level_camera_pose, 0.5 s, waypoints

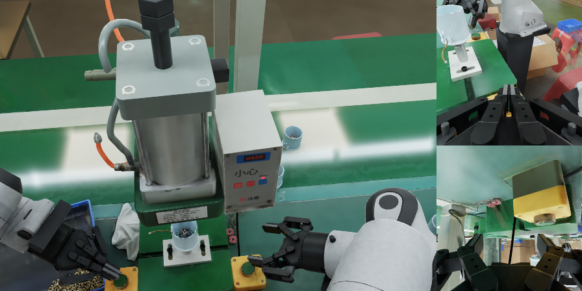R 89 751 393, -80 47 38, -44 -2 -90, 74. L -211 735 324, 81 53 -26, -31 0 -95, 1. Camera 844, 0 75 67, 100 0 0
R522688348420547538456498410074 L447684331581553474469500405001

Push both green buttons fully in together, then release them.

R522692348419545538457500410074 L447690332580553474469500405000
